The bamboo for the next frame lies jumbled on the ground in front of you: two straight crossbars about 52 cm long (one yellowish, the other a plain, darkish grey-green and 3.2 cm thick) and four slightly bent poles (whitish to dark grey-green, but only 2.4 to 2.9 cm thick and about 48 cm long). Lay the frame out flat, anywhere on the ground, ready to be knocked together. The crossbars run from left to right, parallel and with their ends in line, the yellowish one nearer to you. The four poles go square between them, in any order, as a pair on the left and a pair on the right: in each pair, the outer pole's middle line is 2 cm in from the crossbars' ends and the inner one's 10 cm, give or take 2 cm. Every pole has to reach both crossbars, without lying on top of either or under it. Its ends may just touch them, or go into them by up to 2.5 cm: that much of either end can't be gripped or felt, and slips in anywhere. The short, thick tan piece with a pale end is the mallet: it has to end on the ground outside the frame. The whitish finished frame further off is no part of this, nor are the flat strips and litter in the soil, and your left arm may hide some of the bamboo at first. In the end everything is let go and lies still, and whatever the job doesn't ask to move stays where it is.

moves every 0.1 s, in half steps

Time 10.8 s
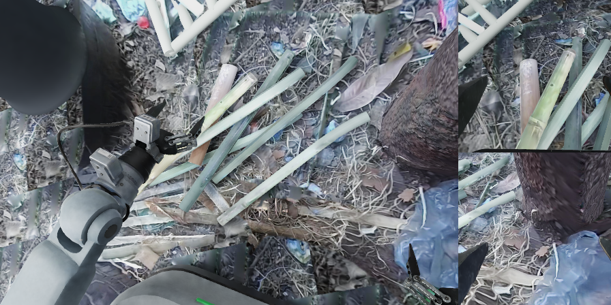C572 R545664228499561579600503499102e535569093 L426659298534556576591499459102e356606162

L496504495497502503500
L491508492492506507500
L480514483483514512460
L468518479476520518460
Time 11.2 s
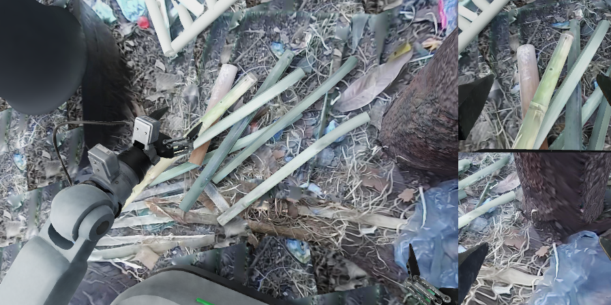C572 R545664228499561579600503499102e535569093 L423662294535565567588501453083e349603168

L458524474470524525468e373442613
L454528469465528528488e315374699
L449532466465534535500
L447538460463536535500e399322733
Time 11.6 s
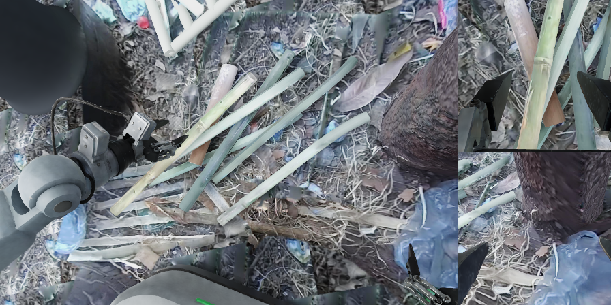C572 R545664228499561579600503499102e535569093 L416669286533586540577500436062e323582201

L448534469468530531500e457348689
L448528477473524528500
L465520484481516519500
L472512492487512513500
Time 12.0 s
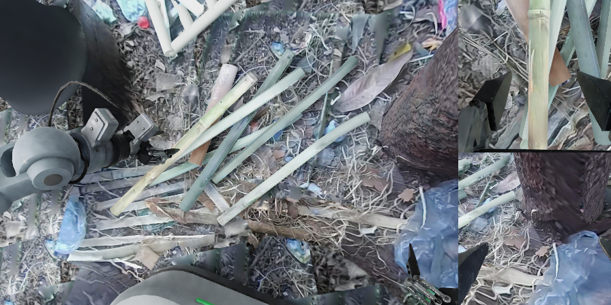C572 R545664228499561579600503499102e535569093 L409674281523595520567499426062e319561228

L485506499494506508500
L492502502
L497500503
hold
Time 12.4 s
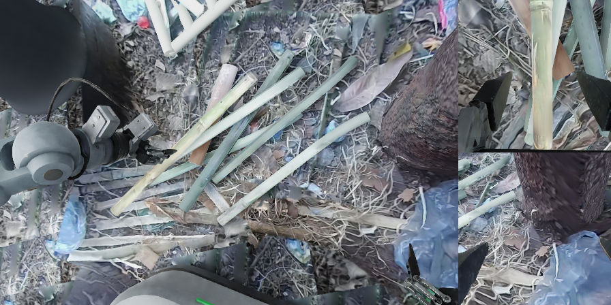C572 R545664228499561579600503499102e535569093 L407674281521596518566500425062e320558232

hold
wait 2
L500514500
L499526498
L499556496
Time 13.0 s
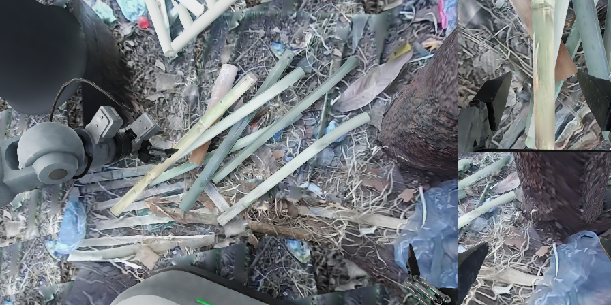C572 R545664228499561579600503499102e535569093 L407676281521596519566500425062e320559232

L498578494
L495578491e522526522
L494566494496498501500e521518525
L494540500
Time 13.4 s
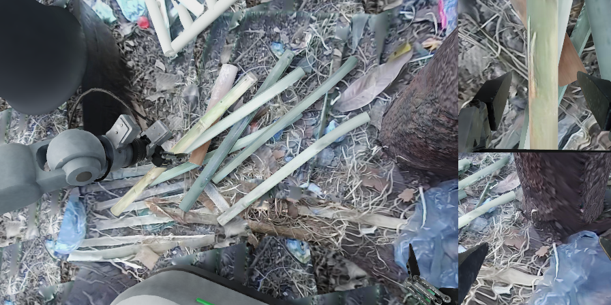C572 R545664228499561579600503499102e535569093 L407691280521596518566499425062e324564236

L497524503
L499510503502500499460
L500506500502500499460
L499504496500500500460e504492511
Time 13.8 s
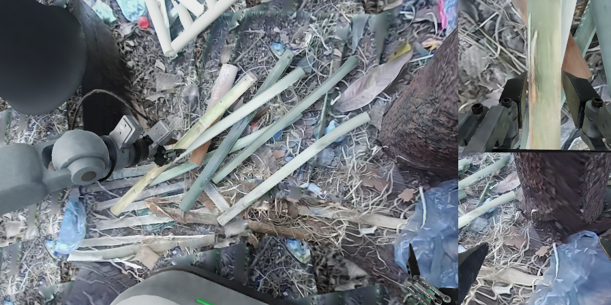C572 R545664228499561579600503499102e535569093 L407693281521596518566499425031e325565236

L499502498501500502468e504492513
L497502499499500503470
L499502498500500500470
L501492496500500500469
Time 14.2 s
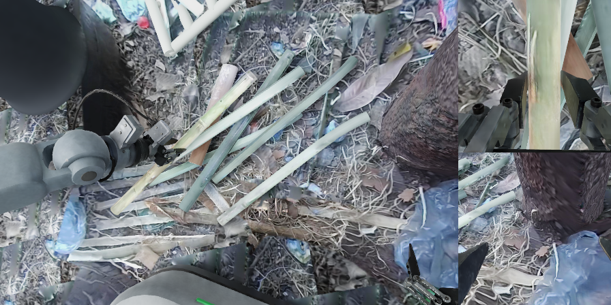C572 R545664228499561579600503499102e535569093 L407693281521596518566500425031e325564237

L499484492
L497462490500502500490
L496444493
L487442473502512499490
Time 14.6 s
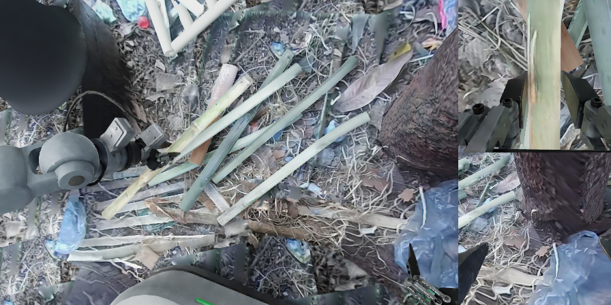C572 R545664228499561579600503499102e535569093 L405686277521596517564500423031e322559235

L481448449501520497490e470438478
L465470413499528498490e466434467
L457486394499534498490
L449496378497536499490
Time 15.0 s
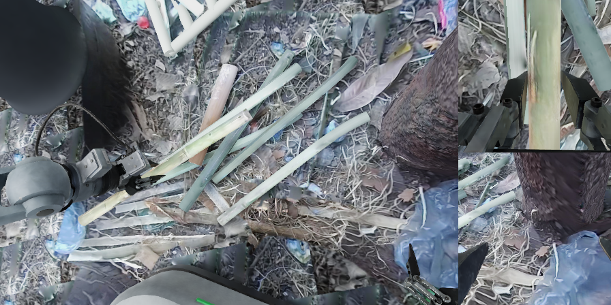C572 R545664228499561579600503499102e535569093 L399681264524596514549500413031e316549229

L446498374497538499490
L446498374497536499490
L448498374497536499490
L448498374497536499490
